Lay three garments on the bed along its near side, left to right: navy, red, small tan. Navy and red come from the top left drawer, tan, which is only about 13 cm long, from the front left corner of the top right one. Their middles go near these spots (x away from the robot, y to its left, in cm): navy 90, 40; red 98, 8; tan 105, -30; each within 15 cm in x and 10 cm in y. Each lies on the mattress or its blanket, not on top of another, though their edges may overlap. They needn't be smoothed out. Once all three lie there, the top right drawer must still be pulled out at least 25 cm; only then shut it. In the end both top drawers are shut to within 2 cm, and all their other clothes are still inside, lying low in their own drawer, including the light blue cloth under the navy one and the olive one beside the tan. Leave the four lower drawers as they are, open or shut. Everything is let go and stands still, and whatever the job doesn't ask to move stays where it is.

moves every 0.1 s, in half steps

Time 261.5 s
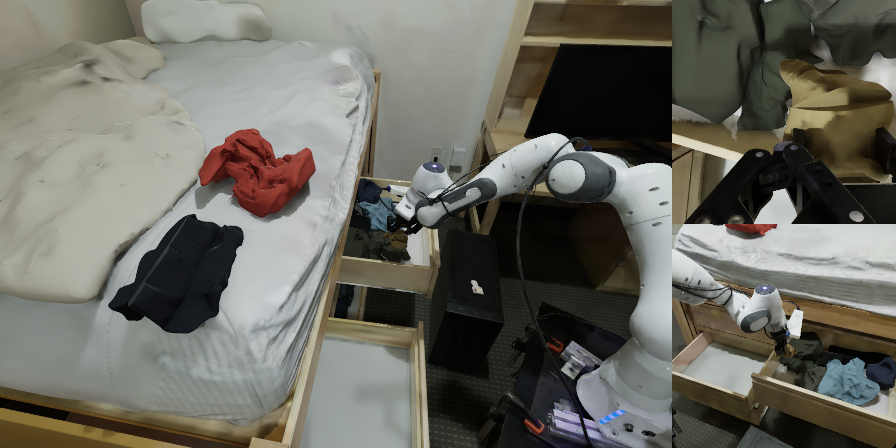C540 R558723494480597515598519506049e638600410

R503498485
R502504491
R499506496
R498506502
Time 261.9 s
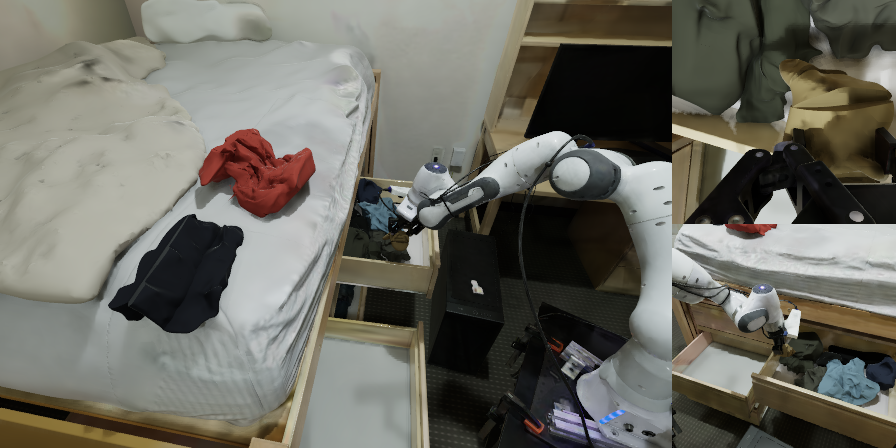C540 R559722492480597514598519506049e638598409

R499504504
R497502507
R497502507
R497502507
R497502507
R497502507
R497502507
R497502505
R497504505
R498504502
R498506502
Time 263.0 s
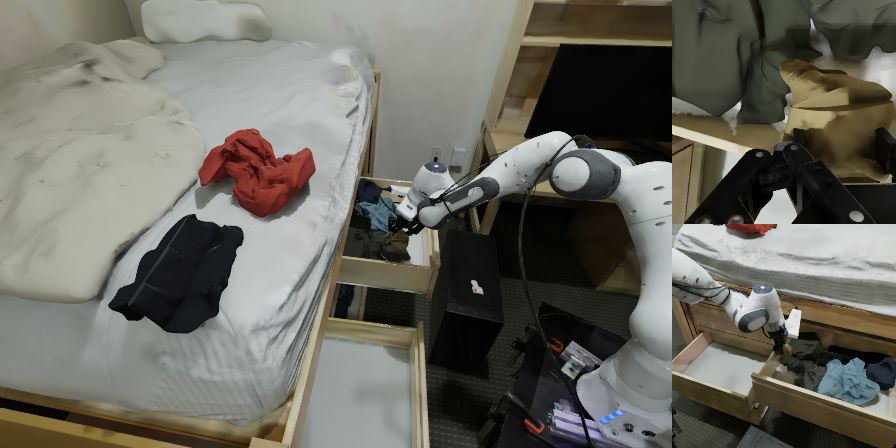C540 R558722493480597514598519506049e638599409

R498504500
hold
hold
hold
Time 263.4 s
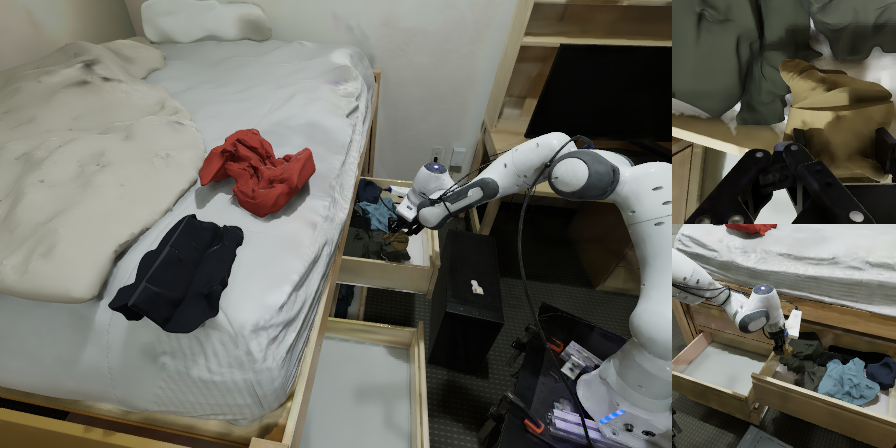C540 R558723493480597514598519506049e638599410

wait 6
R504476499
R506452499500500502490
R509402496501500506490
R515360493502498510490
R525326484503496512490
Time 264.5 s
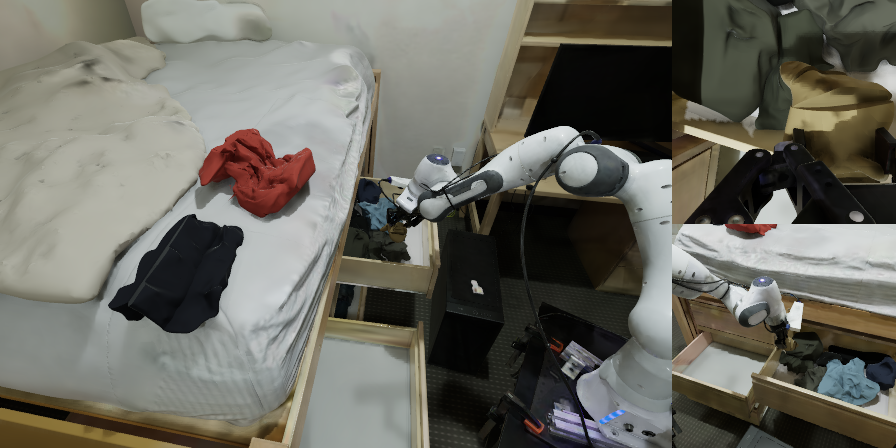C540 R556711496475595518597524507049e641594408

R535310474501496512490
R539308465500494510490
R540312459500494508490
R537318455502492508490
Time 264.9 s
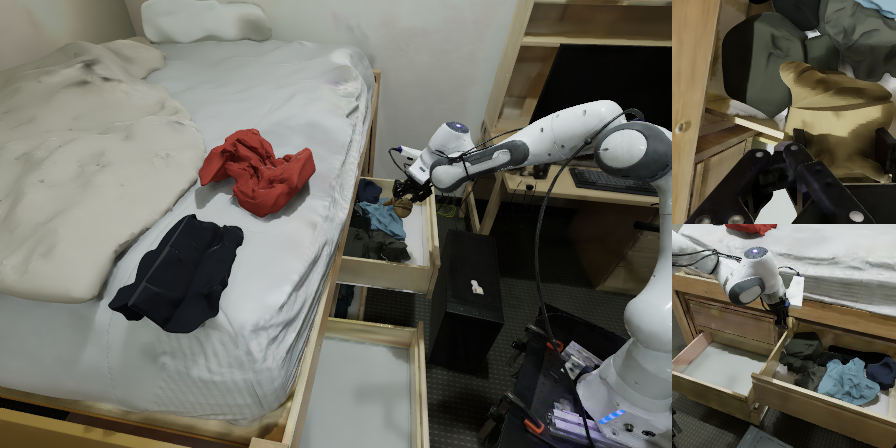C540 R557682497467592520594532509049e650580401

R533322456502492508490
R530326459506492509490
R524328462508492509490
R519330463514492507490e539428416
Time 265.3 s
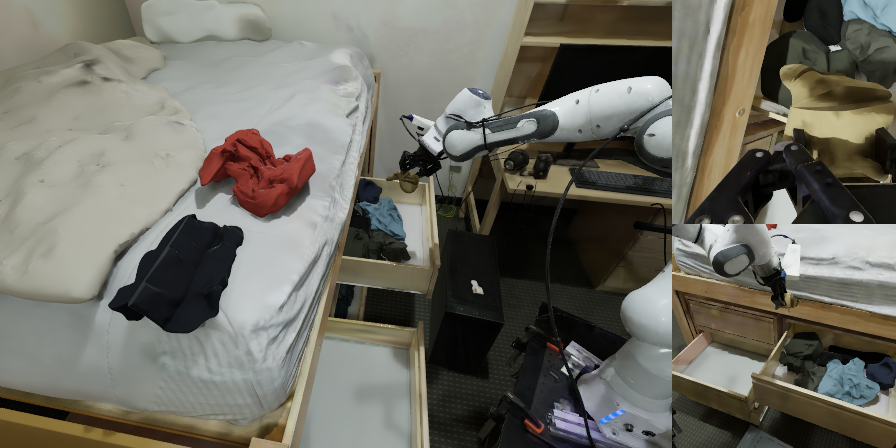C540 R558654496460589524592538514049e656569391

R513330464515490505490e533436417
R507332468519490504490
R504336472521490504490
R494336475524490505490
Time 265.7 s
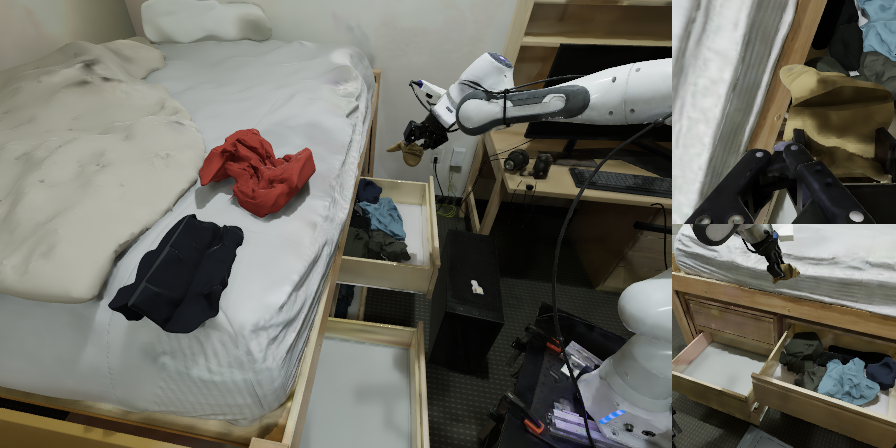C540 R556627494454583532589540522049e659562382

R485334479524490505490
R461340488528488504490e498480462
R438350497532488505490e496496491
R402384511534488505490
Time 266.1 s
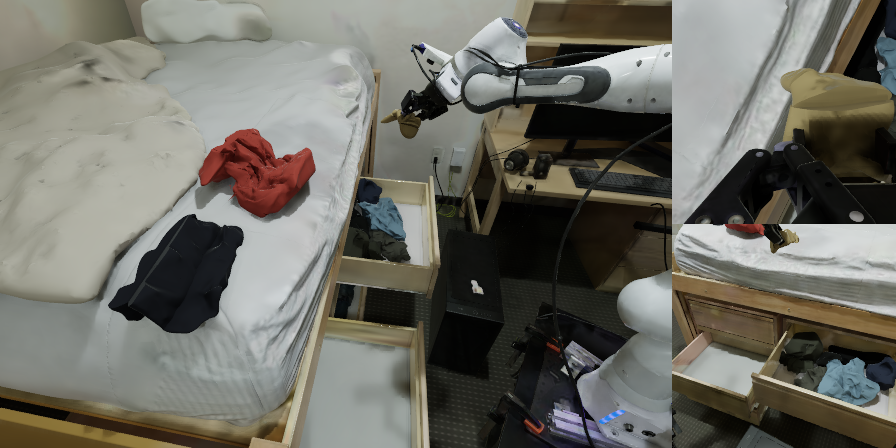C540 R549602493450576542586538534049e657559376

R374414525534488507490
R343454538531488512490
R324488548529488512490
R318512558527490513490
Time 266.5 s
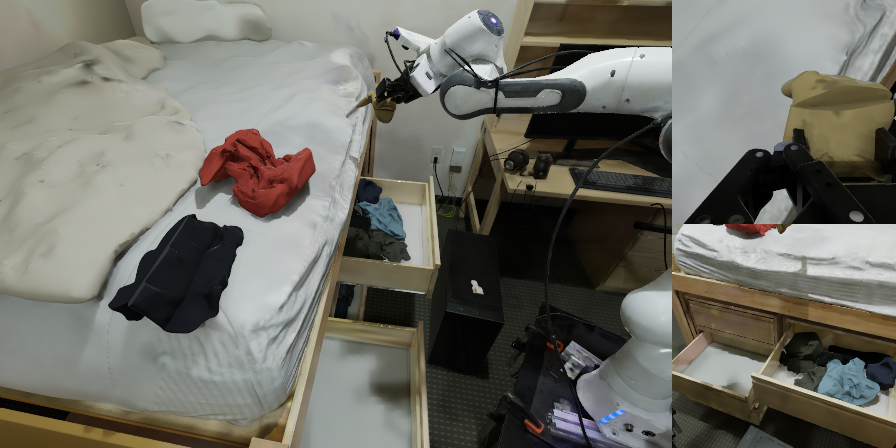C540 R528593495446566552583531546049e649564383

R315522563527490511490
R322526565527492513490
R330526567527492513490
R365534568526496515490
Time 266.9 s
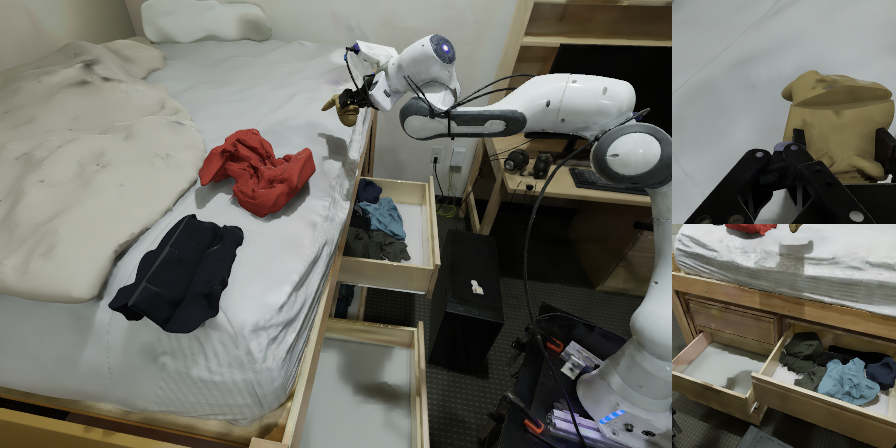C540 R505597500442558557580527554049e634577393

R398540567522498516490
R432542564518500517490
R453540557516502515490
R466534550514502515490
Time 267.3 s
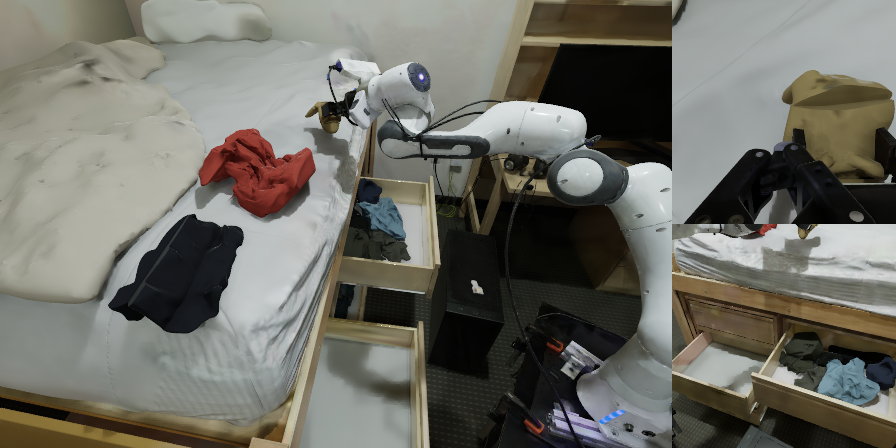C540 R492606507438550560577525558049e622593398

R469532544513502514490
R478526529508502510490
R486520519505502505490
R493508514
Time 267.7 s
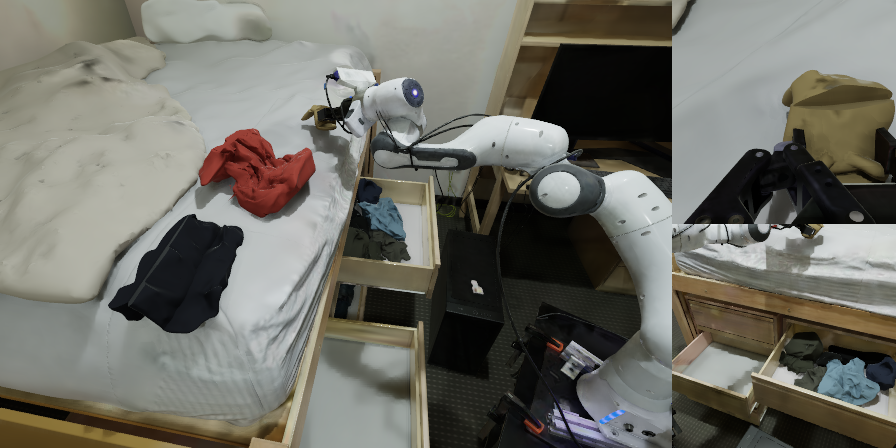C540 R488610511436544563576526560049e617602400

R498496511
R502496508
R502498508
R501500506
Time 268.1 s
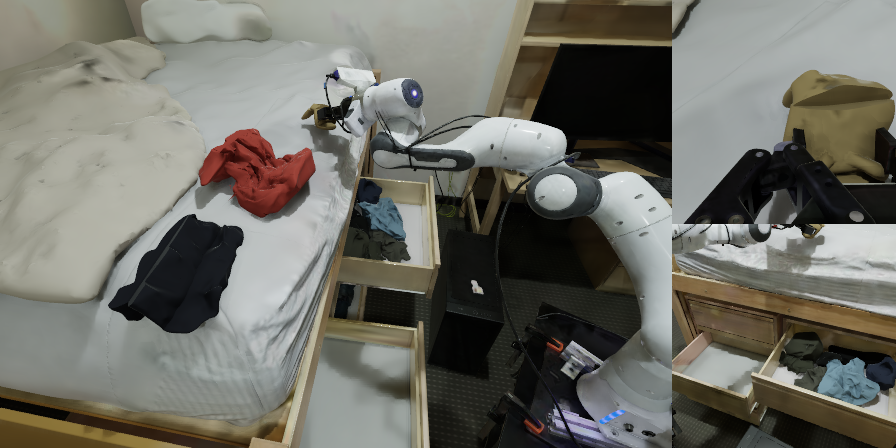C540 R488610512436543563576526559049e616604400

hold
hold
hold
R500498498500500502533
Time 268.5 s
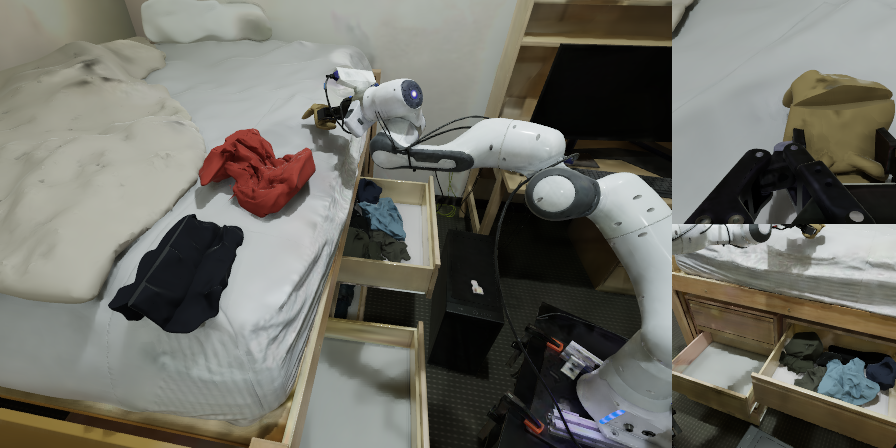C540 R488610512436543564576526559049e616604400

R502498498500500502533
R501498496498500502533
R503500495498500500525
R505500493498500500516
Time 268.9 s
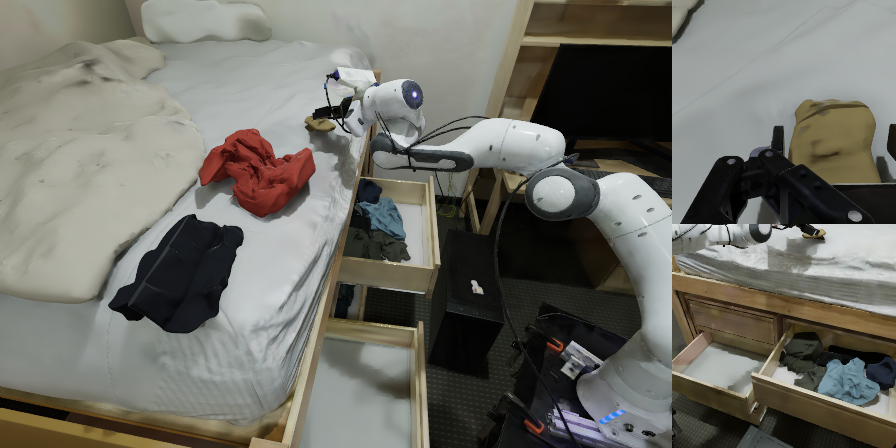C540 R488609512435542564576526560079e616604400

R507500492498500500506
R522492477
R537484463
R570466436488508501500
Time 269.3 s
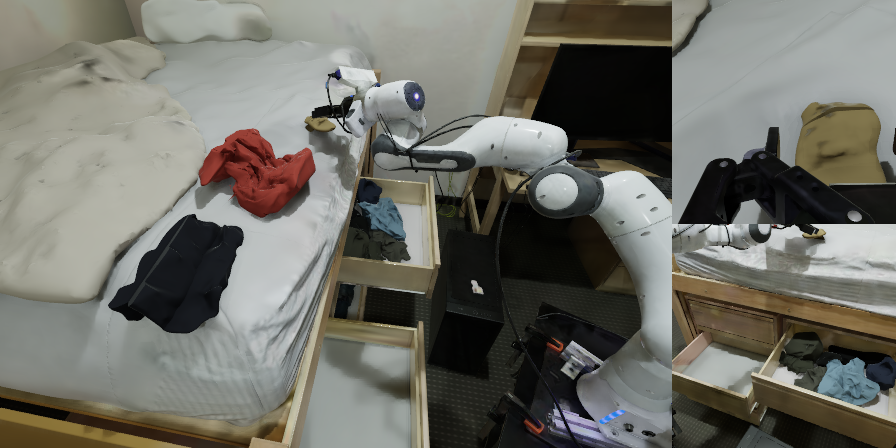C540 R488607510434539564575528560082e619600399

R600450413478514501500
R616444401458528505500
R624450393442538506500
R618470393430544507500
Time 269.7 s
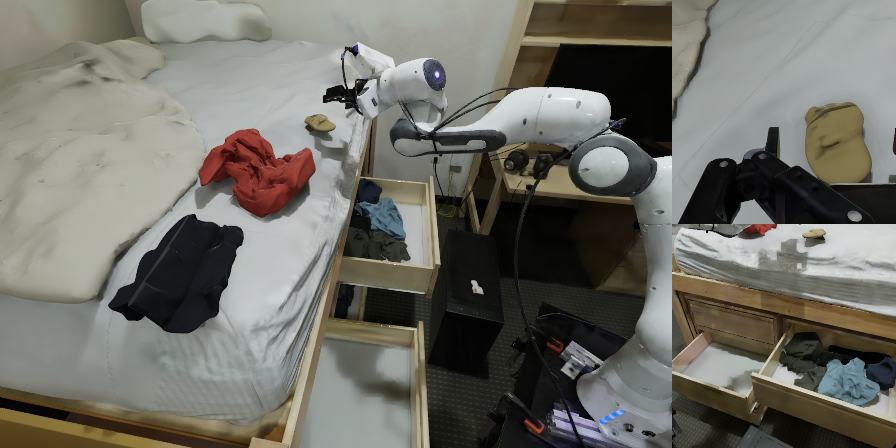C540 R498594502437544564577545545082e629581393

R608478393424548510500
R598482397425548512500
R591482402425550514500
R586482408427548514500
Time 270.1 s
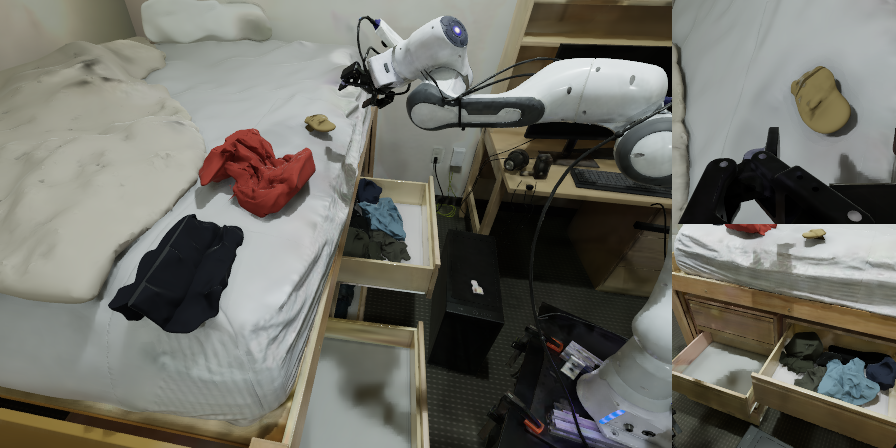C540 R510586492445560558577563507082e636568383

R581478413429548513500
R567484424441540511500
R555488433453532508500
R536500451470520504500
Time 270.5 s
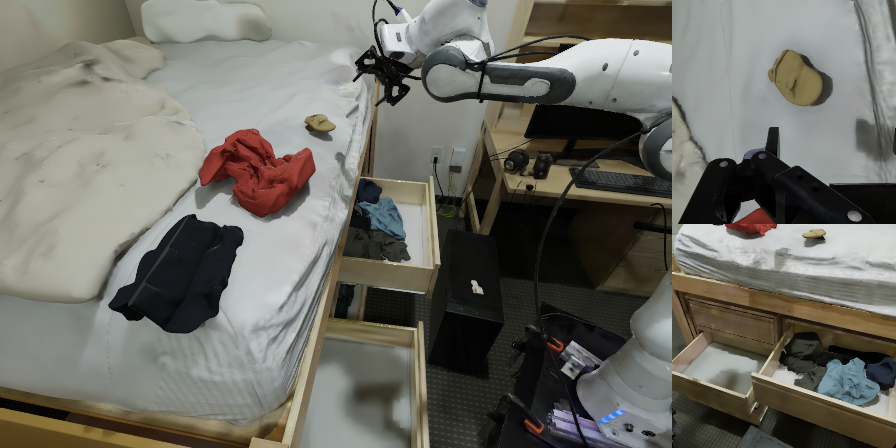C540 R518581484450571550569567475082e640563378

R523508464482510500500
R516516472489504496500
R513520473490502494500
R511518473492502493500
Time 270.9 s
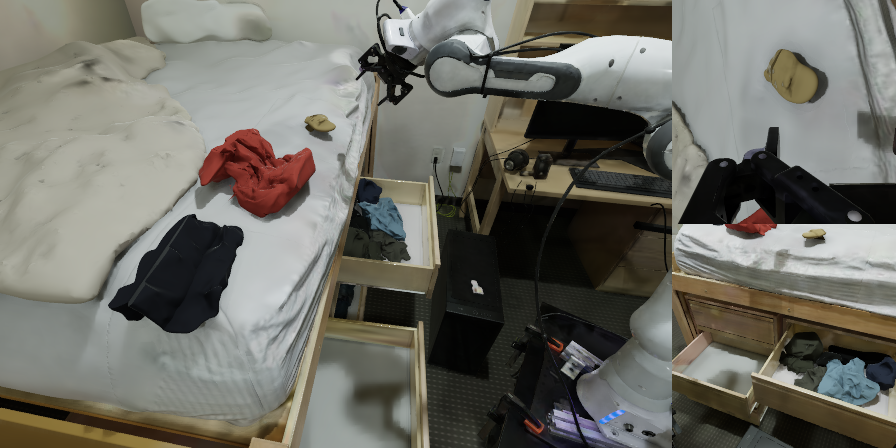C540 R519581483450572549568567470082e640562377

R511516473493500495500
R509512477495500495500
R511506483
R510502490
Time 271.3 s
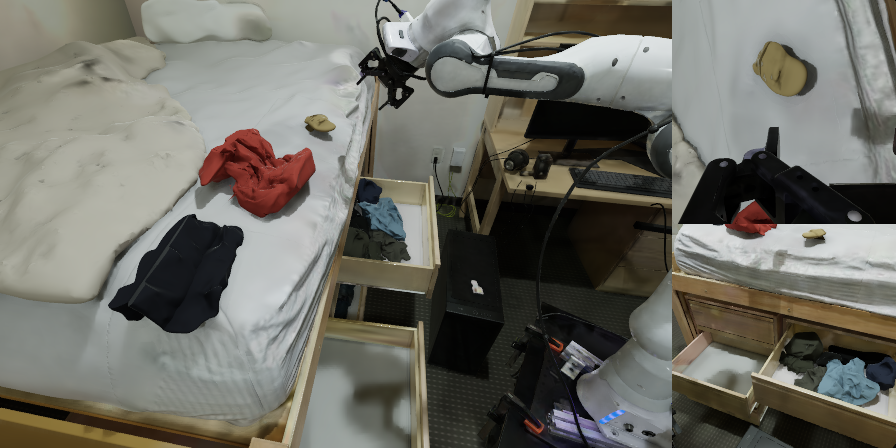C540 R520583480452574547569565468082e641562376

R505500495
hold
hold
hold
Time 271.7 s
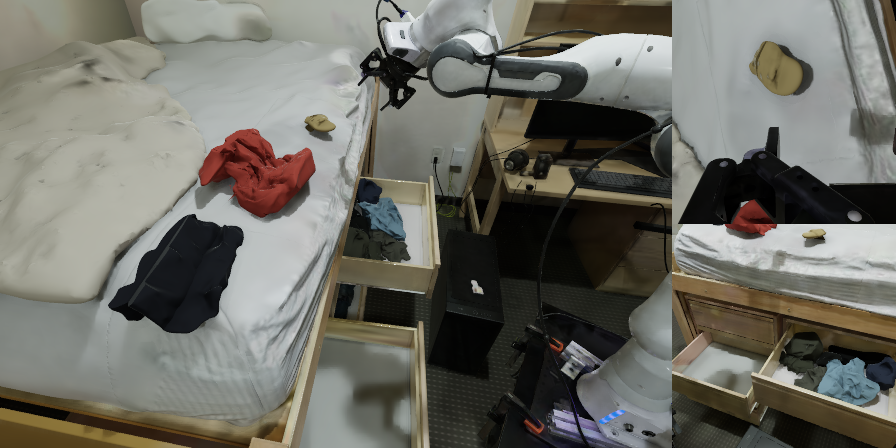C540 R521583479453575547569564468082e642561375

R499500504
R497498503
R497498503
R497498503
R497498503
R497498503
R497498503
R517512502497502503460
R538528504491506504460
R581556505482512504460
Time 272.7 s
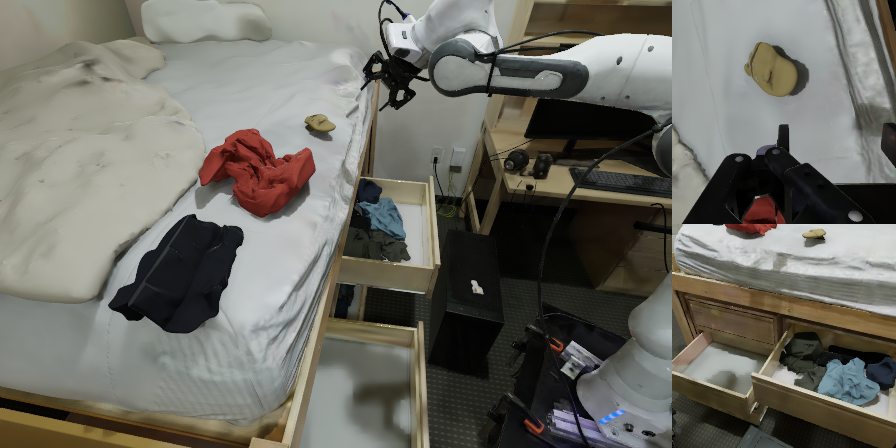C540 R522584480452575545568564465068e642561375

R616576506478516505460
R642592502474518504460
R655602499474520504460
R656610493474522504461
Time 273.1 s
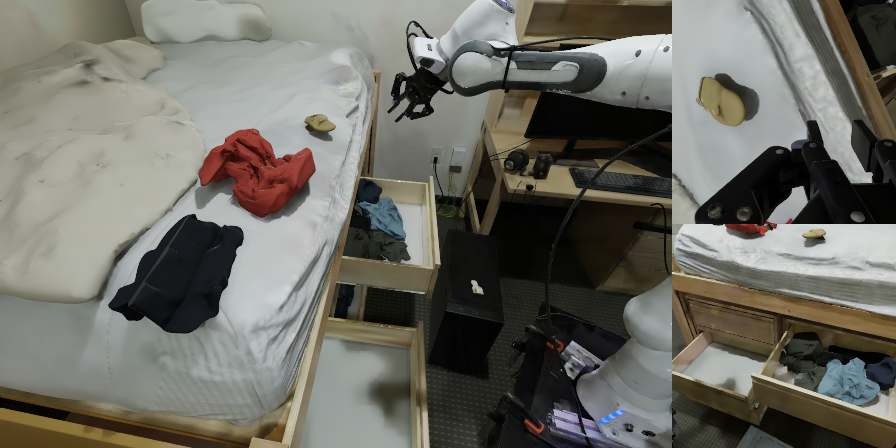C540 R539596482453581536562559448028e649557370

R653616489476524503472
R644626483476528503482
R635634483476532501492
R624642479478538501500
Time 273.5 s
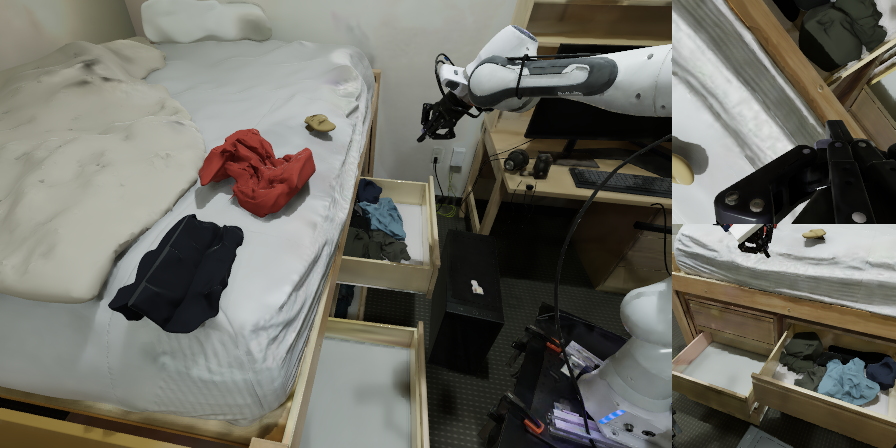C540 R560615481455585527551550430000e653554363

R614646479478540501500
R601652476478544501500
R593654474478548501500
R584656474478550503500
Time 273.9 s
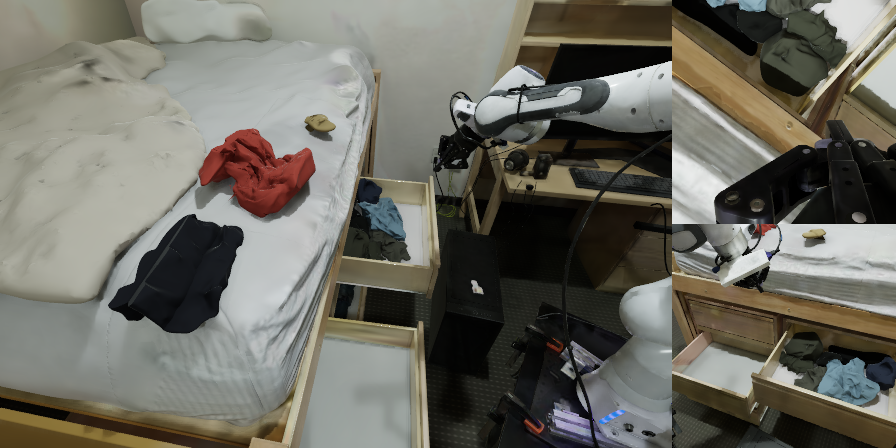C540 R578641478460589523531537412000e655553362

R580656472478550503500
R576658475478550503500
R573660480476550503500
R572662484476550503500
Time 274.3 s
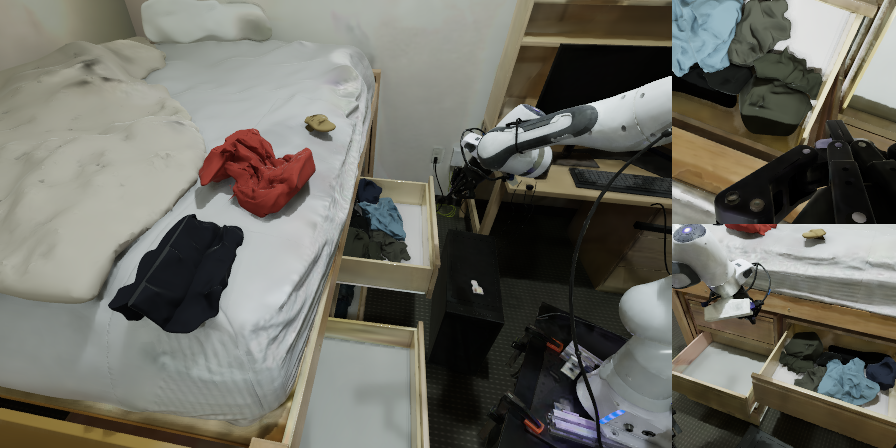C540 R591665474465591520506524403000e656554365

R569662487477550505500e504528573
R567664488477548505500e501536582
R563664486477548505500
R549664489478542503500
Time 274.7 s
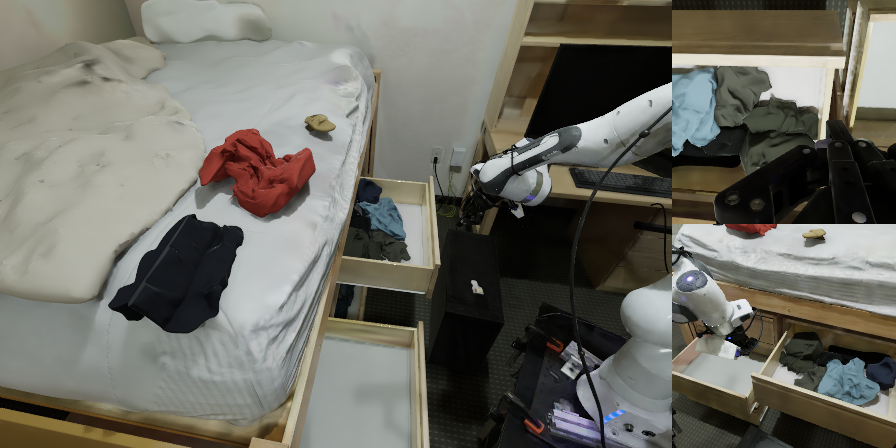C540 R603690470467593515480509402000e658559376

R540664493480538502500
R518660500486528503500
R501656504492520502500
R480650511496510501500
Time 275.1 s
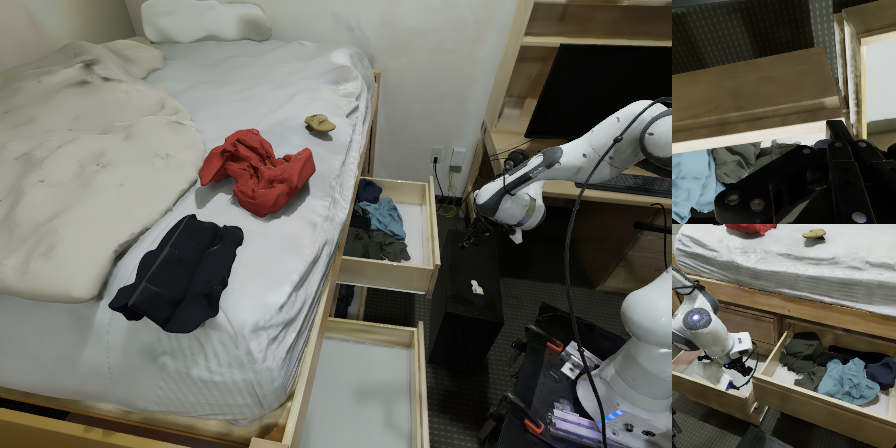C540 R610710468468594512465500406000e659566389

R467644519
R458632525
R455622528
R451590529506496501500
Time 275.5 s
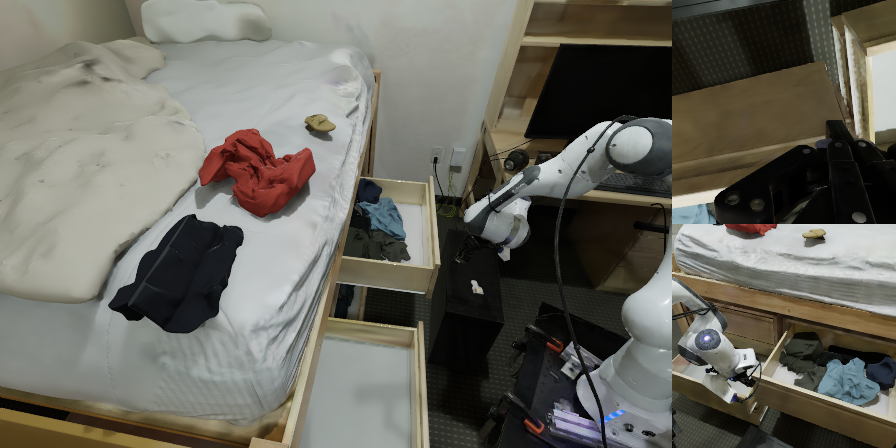C540 R606731467468594510461497408000e658580402

R449560529506496501500
R453532527508494498500
R456512526508494498500
R460504523508494498500
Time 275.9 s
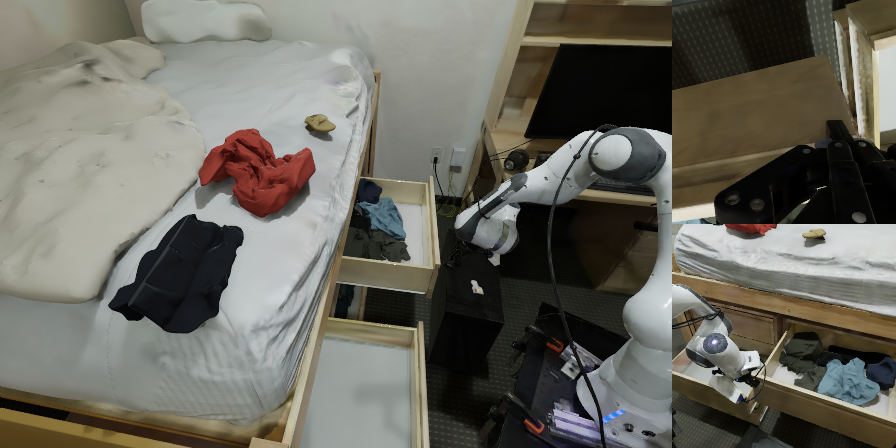C540 R601737469468594511462497408000e655586407

R461502519506496499500
R455504518506498501500
R448506517507498503500
R431508521508498507500
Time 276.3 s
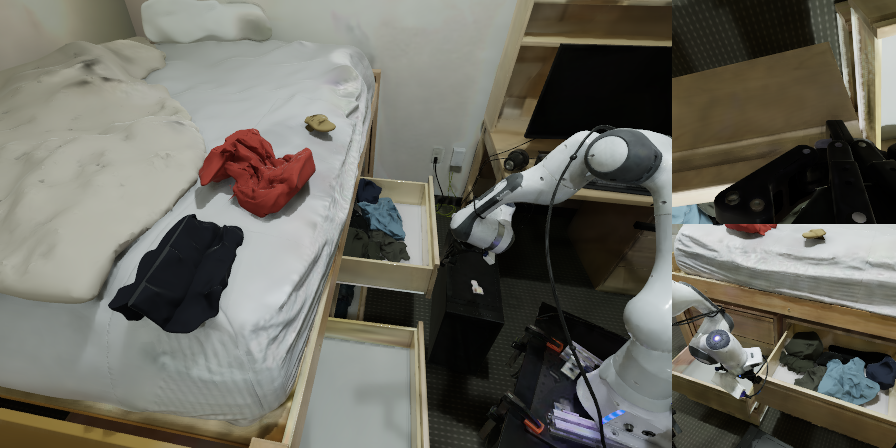C540 R597736470467594512462499407000e653587407

R409506524509498512500
R379504528510500518500
R357502531513500522500
R340500535514502526500
